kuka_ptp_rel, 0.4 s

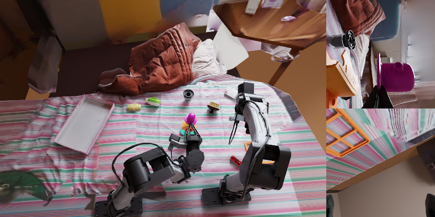R joints -16 86 67 -60 44 -80, 246 -421 176, -6 -70 -71, 87 -38 31, 93. L joints -71 117 44 73 -65 -85, 279 -115 151, 99 -11 1, -1 -8 100, 1. Camera -95 31 943, 52 -4 -85, -11 -99 -2

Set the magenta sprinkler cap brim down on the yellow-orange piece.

R: GRIP(93.9)
L: PTP_REL {A1 -0.48, A2 2.76, A3 1.56, A4 0.19, A5 -2.01, A6 -2.64}
L: GRIP(0.0)
